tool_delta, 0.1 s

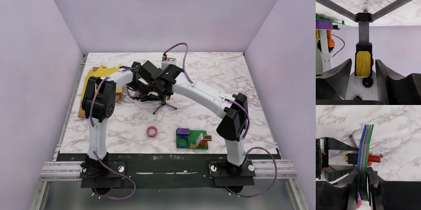R 42 655 447, 17 73 66, 98 -4 -21, 15. L 22 749 463, 76 62 -19, 26 -1 97, 42. Camera 848, 0 88 48, 100 0 0

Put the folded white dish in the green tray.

R507501492500500500485 L499500481499500501501
